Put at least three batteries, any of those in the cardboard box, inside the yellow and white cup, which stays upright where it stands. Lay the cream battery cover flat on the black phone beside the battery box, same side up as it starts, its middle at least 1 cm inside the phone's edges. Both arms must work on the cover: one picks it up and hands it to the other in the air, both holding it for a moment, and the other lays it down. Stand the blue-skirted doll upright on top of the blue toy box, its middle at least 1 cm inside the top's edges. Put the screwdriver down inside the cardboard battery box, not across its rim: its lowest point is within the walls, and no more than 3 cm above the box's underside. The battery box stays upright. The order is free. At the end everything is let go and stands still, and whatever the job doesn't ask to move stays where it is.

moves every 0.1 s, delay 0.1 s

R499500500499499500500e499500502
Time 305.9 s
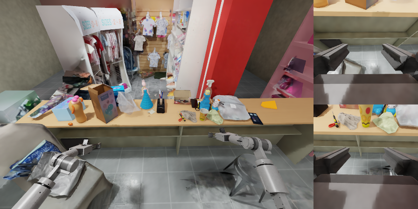C535 R608688416499565576600498502076e614644276 L383701402503566575600497498075e377647260 E500536

R491500501497497499500e496498509 L501502498
R484500500494494498500e494497516 L501503498
R479498499491491497500e492495523 L501502499
R475496497489489496500e490492529 L501502499
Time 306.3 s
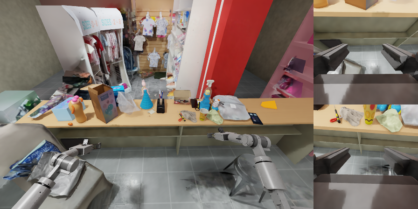C535 R605688415497570571600496509076e613643280 L383701402503566575600498498075e377647260 E500536

R471493495488487495500e489490533 L501502499
R470489491487486495500e488488535
R469485486486484496500e487485536
R469479483486482496500e486483537
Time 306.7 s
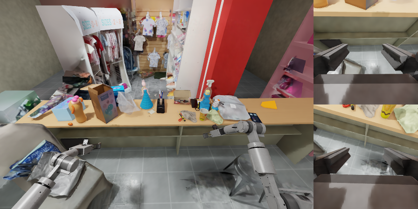C535 R594686411491583555595491529076e608639293 L383701402503566575600498498075e377647260 E500536

R471476480487482497500e487482535
R474473478488483497500e487481533
R477473476489484498500e488481529
R480473478490486499500e490482526
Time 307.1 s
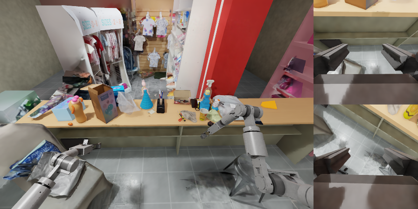C535 R584676402485593534584494554076e603632307 L383701402503566575600498498075e377647260 E500536

R483476480491488499500e492483522
R488480486494490500500e493487516
R492488492497494500500e495493509
R495494497e498497504
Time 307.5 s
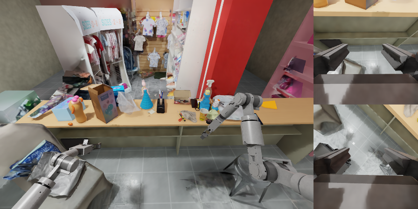C535 R579668395482596521574499567076e601626315 L383701402503566575600498498075e377647260 E500536

R496497500
R496498500
R497499500
R497499500
R498499500
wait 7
L504499500e501500501
L514498501498502499500e503500505
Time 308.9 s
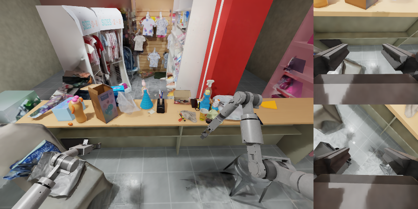C535 R579667394482596520574499568076e600626316 L383701402503566575600497498075e377647260 E500536

L529496501496504498500e507500510
L543491501496505497500e510500515
L554488500494506497500e513499518
L562485497493508497500e516499523
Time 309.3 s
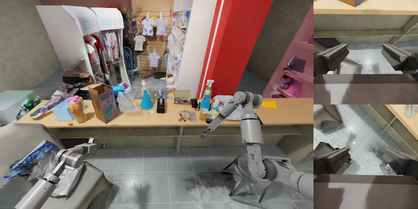C535 R579667394482596520574499568076e600626316 L396699402509571570600495493075e380646265 E500536

L570480493493510497500e518497525
L574477486492512498500e520496527
L576472480491514499500e522494530
L572470475491515500500e522492530
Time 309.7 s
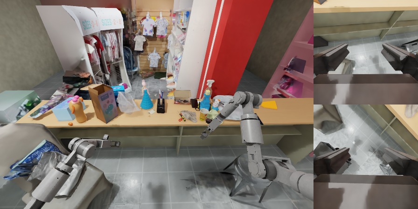C535 R579667394482596520574499568076e600626316 L426691397521578559597489479075e388645275 E500536

L568467469492516501500e523491530
L562466464493517503500e524489529
L554466461493517505500e524488529
L544466459494517507500e524486528
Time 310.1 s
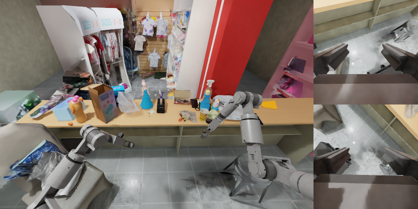C535 R579667394482596520574499568076e600626316 L454678383531586542590488458075e398641287 E500536

L533469460496516508500e522486524
L525472463497515508500e519487521
L517476466497514508500e518487519
L511478472499512508500e516488516
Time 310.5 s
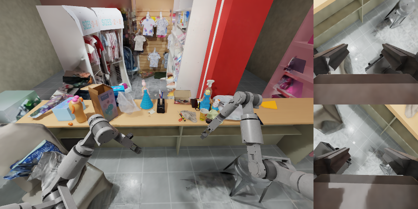C535 R579667394482596520574499568076e600626316 L467665366528592529579495439075e406636297 E500536

L506483478500509507500e512490512
L503487484500507505500e509493509
L501492491500504503500e506495505
L501497497e503498502
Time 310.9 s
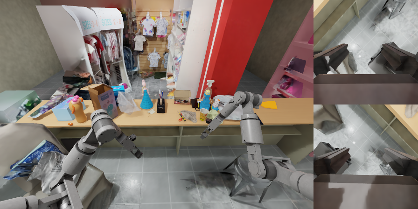C535 R579667394482596520574499568076e600626316 L469659357523594525571501430075e411632302 E500536

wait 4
B505499501
B510499502
B515499501
B518498501
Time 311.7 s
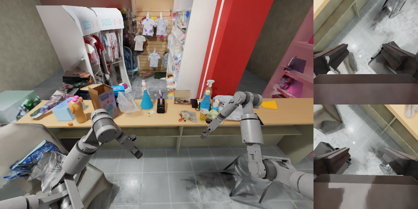C535 R579667395482596520574499568076e600626316 L470658357523594525571501429075e412631303 E500536

B519498501
B519498501
B519497502
B519497502
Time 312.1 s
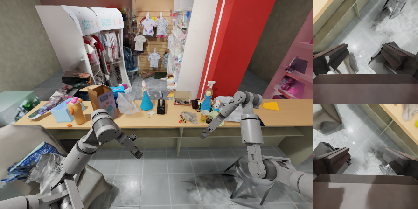C535 R579664393482596521574499567076e599622314 L469655357523594524570502429075e411628303 E500536

B519497502
B520497501
B520497501
B520497501
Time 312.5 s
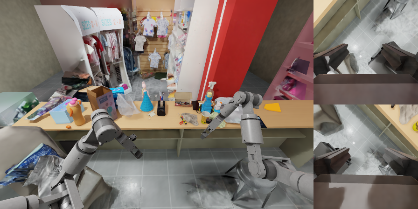C535 R581664397482596520573499568076e603623318 L472655358522594525571502430075e415629303 E500536

B519497501
B519497501
B519497501
B519497502
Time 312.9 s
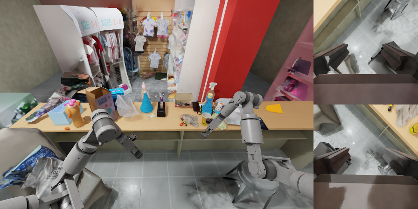C536 R582667395482596520573499568076e604626316 L473658357523594525571502430075e415631302 E500536

B519498502
B519498502
B519498501
B520497501
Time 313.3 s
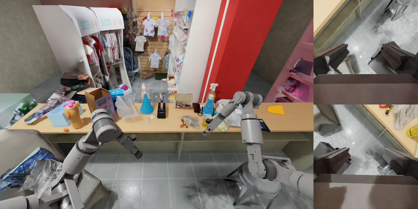C535 R581663395482596520574499567076e602622316 L472655358523594525571502429075e414628304 E500536

B520497501
B520497501
B520497502
B519497502
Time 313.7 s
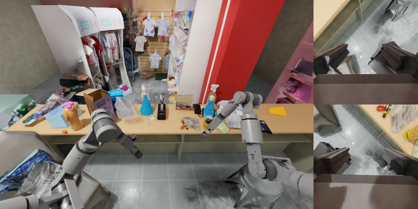C536 R578668394482596520573499568076e600626315 L470659356523594525571502430075e412632301 E500536

B519497502
B519497501
B519497501
B519497501
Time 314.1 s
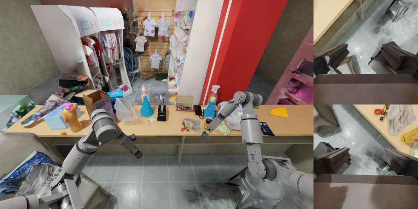C535 R580665397482596520574499568076e601624318 L470656360523594525571502429075e412629305 E500536

B519497501
B519497502
B519497502
B520497501
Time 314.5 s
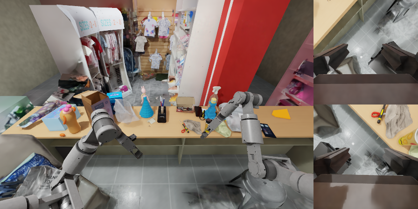C535 R580667395482596520574499568076e602625316 L471658357523594525571502429075e413631302 E500536

B520497501
B520497501
B519497502
B519497502
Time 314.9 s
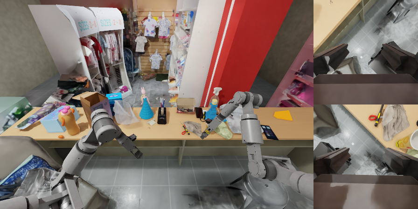C535 R582662396482596520574499568076e604621317 L473653359523594525571502429075e415627304 E500536

B519498501
B519498501
B519498501
B519497501
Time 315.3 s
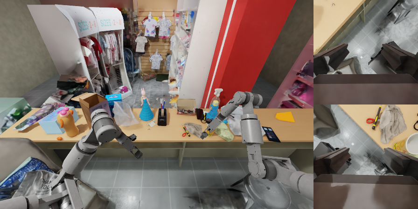C536 R581664393482596520574499567076e602622314 L472655356523594525570502429075e414628302 E500536

B519497502
B520497502
B520497502
B520497501
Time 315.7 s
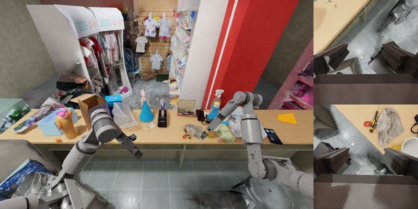C536 R581665394482596520573499568076e603624315 L472657356523594525571502429075e414630301 E500536

B519497501
B519497501
B519497501
B519497502
